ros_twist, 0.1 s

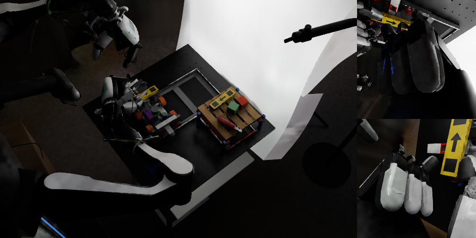R 375 93 93, 49 -3 -87, -8 -100 -1, 30, tips 36 99 70, 38 44 75, 23 74 6, 39 72 -7, 54 70 -20. L 369 200 195, -69 -48 -54, 72 -39 -57, 87, tips 30 -130 77, 33 -17 81, 19 -74 13, 34 -73 0, 48 -73 -14. Camera 27 -540 1142, 33 39 -86, 76 -65 0

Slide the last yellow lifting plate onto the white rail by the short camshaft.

right_twist: {linear: {x: 0.000, y: -0.016, z: 0.135}, angular: {x: -0.18, y: -0.38, z: 0.16}}
right_gripper: {position: 0.064}
right_thumb: {thumb_x: -0.006, thumb_y: 0.048, thumb_z: 0.007}
right_index: {index_x: -0.002, index_y: -0.051, index_z: 0.012}
right_middle: {middle_x: 0.000, middle_y: 0.000, middle_z: 0.000}
right_ring: {ring_x: 0.000, ring_y: 0.000, ring_z: 0.000}
right_little: {little_x: 0.000, little_y: 0.000, little_z: 0.000}
left_twist: {linear: {x: 0.000, y: 0.000, z: 0.000}, angular: {x: 0.00, y: 0.00, z: 0.00}}
left_gripper: {position: 0.092}
left_thumb: {thumb_x: 0.000, thumb_y: 0.000, thumb_z: 0.000}
left_index: {index_x: 0.000, index_y: 0.000, index_z: 0.000}
left_middle: {middle_x: 0.000, middle_y: 0.000, middle_z: 0.000}
left_ring: {ring_x: 0.000, ring_y: 0.000, ring_z: 0.000}
left_little: {little_x: 0.000, little_y: 0.000, little_z: 0.000}
